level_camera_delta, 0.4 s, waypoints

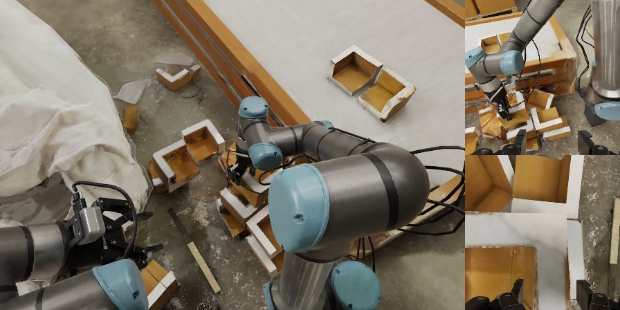R 39 1014 523, -6 99 -15, -77 -14 -62, 60. L -150 621 208, 64 68 36, 38 13 -92, 59. Camera 1257, 0 86 51, 100 0 0

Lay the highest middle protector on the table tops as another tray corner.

R499519496499500500460 L500500500500500500501
